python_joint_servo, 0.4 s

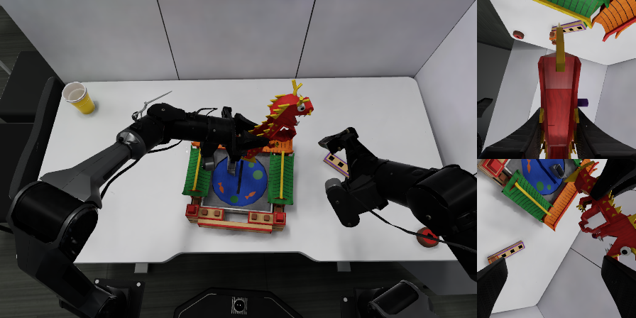R joints 31 59 -63 -2 60 -99, 238 -181 318, 54 30 -79, 60 52 61, 99. L joints -25 105 -73 -82 54 -84, 338 -39 248, 8 -92 -38, 96 18 -24, 29. Camera 2 -5 852, 42 2 -91, 1 -100 -2
right.servo_j([0.543, 1.036, -1.093, -0.031, 1.049, -1.725])
right.gripper.move(0.099)
left.servo_j([-0.440, 1.828, -1.280, -1.429, 0.951, -1.462])
left.gripper.move(0.029)

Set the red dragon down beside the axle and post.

right.servo_j([0.753, 1.229, -1.139, -0.325, 0.799, -1.930])
right.gripper.move(0.100)
left.servo_j([-0.425, 1.875, -1.236, -1.561, 1.027, -1.608])
left.gripper.move(0.000)
